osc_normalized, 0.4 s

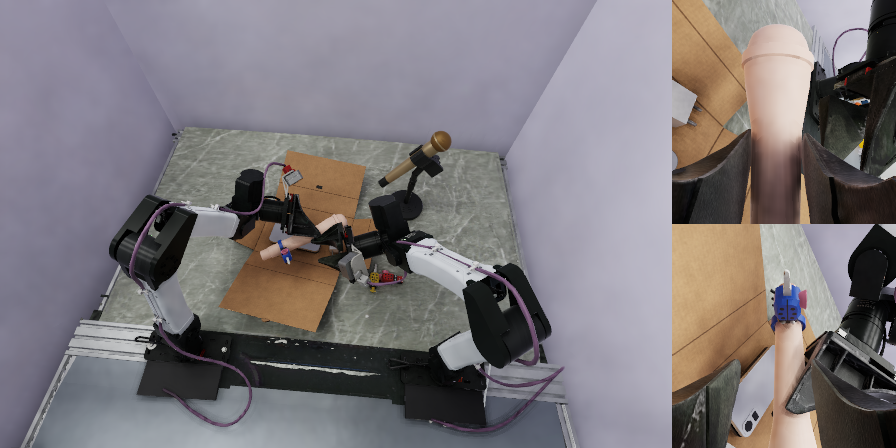R 215 9 164, -26 93 -25, 47 35 81, 53. L 288 24 135, 3 -99 -16, -54 -15 83, 36. Camera -173 -46 924, 53 2 -85, 8 -100 2

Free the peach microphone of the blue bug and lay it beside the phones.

[-0.006, 0.066, -0.022, 0.002, -0.008, 0.010, -0.21, 0.002, 0.002, 0.000, 0.000, 0.000, -0.005, 1.00]
